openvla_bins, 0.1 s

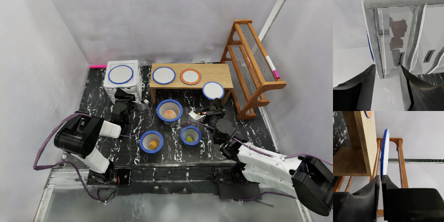R 223 -44 748, -14 -83 54, -1 -54 -84, 4. L -244 -97 869, -3 -80 60, 4 60 80, 35. Camera 846, -2 -51 -86

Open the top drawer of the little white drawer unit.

122 142 122 127 124 125 0 128 128 128 128 128 128 97
